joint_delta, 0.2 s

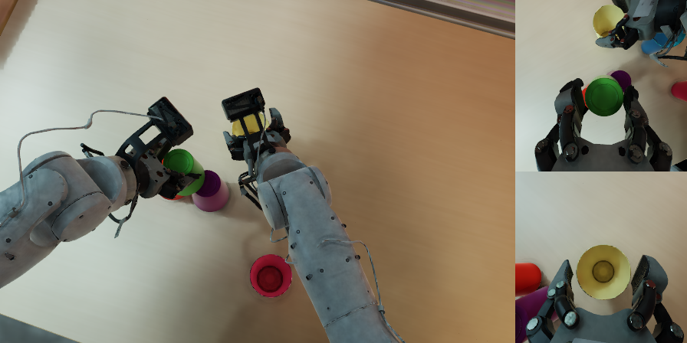R joints -46 -102 46 -44 -74 0 27, 560 150 74, 62 52 -59, 65 -76 0, 96. L joints 80 -40 -69 -116 43 2 -52, 424 230 155, 55 -32 -77, -50 -87 0, 59. Camera 222 25 939, 28 9 -96, 30 -95 0

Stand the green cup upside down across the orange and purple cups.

R500500500500500500500501 L500500500500500500500459
